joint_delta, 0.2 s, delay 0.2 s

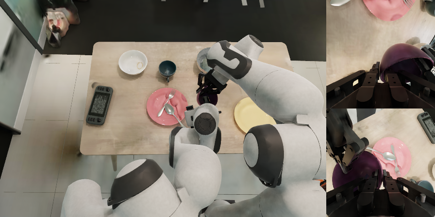R joints -5 16 5 -119 30 121 152, 536 -163 201, -16 45 -88, 61 74 27, 9. L joints -89 32 35 -126 -56 183 -152, 467 -204 171, 52 -25 -82, 85 26 46, 8. Camera 80 24 1094, 38 -1 -92, 1 -100 2

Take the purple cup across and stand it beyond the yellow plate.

R501497502496502504501492 L504501494503500502503524
